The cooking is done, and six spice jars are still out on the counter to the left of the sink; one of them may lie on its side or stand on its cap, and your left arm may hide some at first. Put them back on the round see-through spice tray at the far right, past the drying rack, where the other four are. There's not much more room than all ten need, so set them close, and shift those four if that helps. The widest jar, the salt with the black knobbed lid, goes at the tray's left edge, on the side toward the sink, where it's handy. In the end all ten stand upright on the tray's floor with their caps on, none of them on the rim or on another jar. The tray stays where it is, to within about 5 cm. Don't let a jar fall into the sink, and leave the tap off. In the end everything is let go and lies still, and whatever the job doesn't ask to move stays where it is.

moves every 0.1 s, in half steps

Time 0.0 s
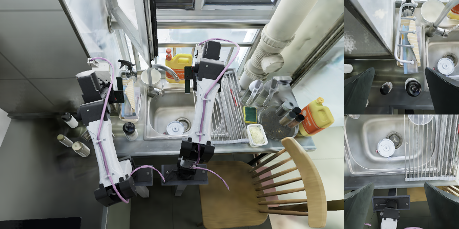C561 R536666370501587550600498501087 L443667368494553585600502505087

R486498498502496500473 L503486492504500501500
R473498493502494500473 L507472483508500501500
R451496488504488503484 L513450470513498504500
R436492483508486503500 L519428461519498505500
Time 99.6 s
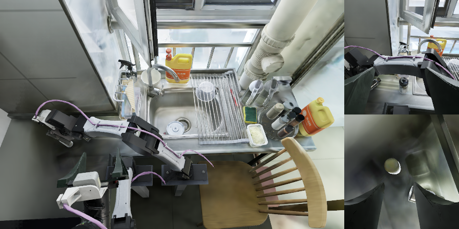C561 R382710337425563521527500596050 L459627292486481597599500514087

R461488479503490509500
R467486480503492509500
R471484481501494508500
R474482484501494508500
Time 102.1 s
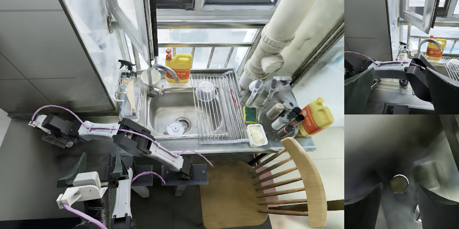C561 R373718336423561518523500597057 L459627292486481597599500514087

R500496502
R500496502
R500496502
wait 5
R500498502500500500460
R500498502502500500460
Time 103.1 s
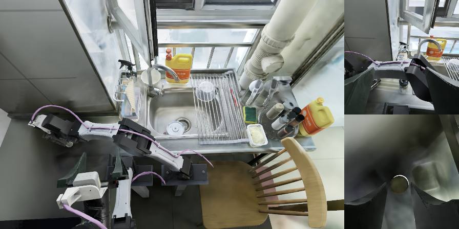C561 R373718336423561518523500597034 L459627292486481597599500514087

R500498502502500500461
R500500502500500500472
R500500502500502500472
R500500502500502500472
R493480503501502504490
R487460504502500511490
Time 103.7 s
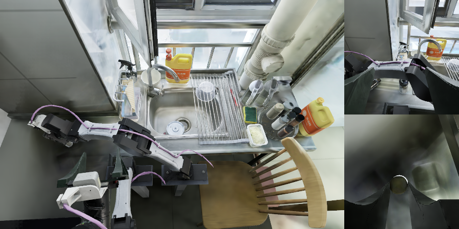C561 R373717336422560518523500597029 L459627292486481597599500514087

R487442504502500511490
R494432501501500506490
R506428499
R516430499500502502490
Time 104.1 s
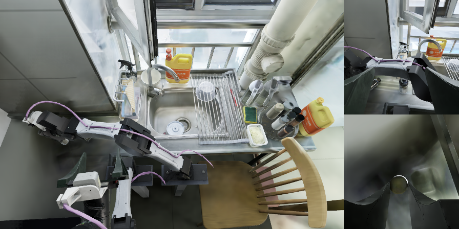C561 R371711336421559518523500597029 L459627292486481597599500514087

R531432495498502498490
R538418492500502498490
R525412496
R512410498502500512490
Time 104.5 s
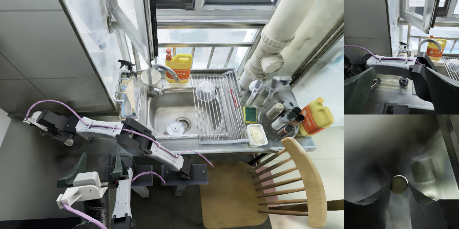C561 R376709335426564517523500597029 L459627292486481597599500514087

R506422499502500512490
R508438499502500511490
R508444499503502509490
R510446500503502509490
